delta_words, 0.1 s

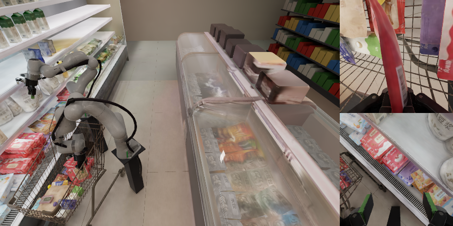R -1265 830 1280, -33 88 -34, -72 -1 69, 87. L -754 1295 814, 2 89 -45, 17 44 88, 8. Camera 1426, 0 62 78, 100 0 0

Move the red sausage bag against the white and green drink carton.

R open 1 L up 55 near 43 tipnear 11 ccw 1 tipleft 2 close 8
